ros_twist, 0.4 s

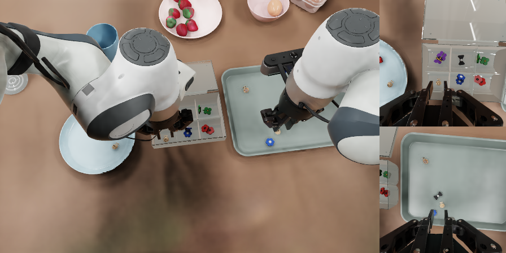R 352 -171 64, -1 1 -100, 8 -100 -1, 27. L 377 106 40, 0 0 -100, 3 -100 0, 28. Camera 110 74 750, 36 -4 -93, -13 -99 -1

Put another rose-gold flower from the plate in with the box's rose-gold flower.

right_twist: {linear: {x: 0.002, y: -0.004, z: -0.064}, angular: {x: 0.01, y: 0.00, z: 0.05}}
right_gripper: {position: 0.028}
left_twist: {linear: {x: -0.005, y: 0.083, z: 0.062}, angular: {x: -0.01, y: 0.01, z: -0.19}}
left_gripper: {position: 0.029}
